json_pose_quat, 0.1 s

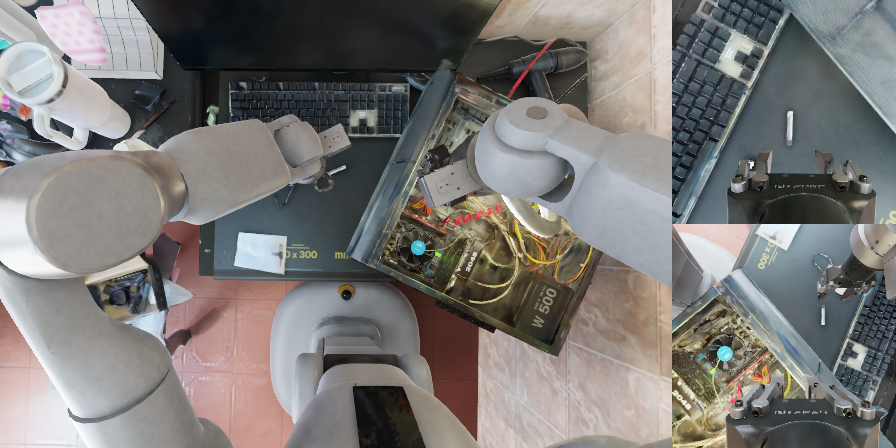R 408 -92 283, 6 13 -99, 91 41 11, 23. L 462 82 79, 8 -18 -98, -90 -44 0, 53. Camera 295 74 971, 5 -2 -100, 2 -100 2
{"right": {"position": [0.408, -0.092, 0.283], "rotation": [0.012, -0.539, -0.839, -0.071], "gripper": 0.023}, "left": {"position": [0.462, 0.082, 0.079], "rotation": [0.053, 0.844, -0.527, 0.082], "gripper": 0.053}}

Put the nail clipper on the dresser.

{"right": {"position": [0.409, -0.092, 0.283], "gripper": 0.024}, "left": {"position": [0.464, 0.076, 0.070], "rotation": [0.054, 0.841, -0.533, 0.081], "gripper": 0.054}}
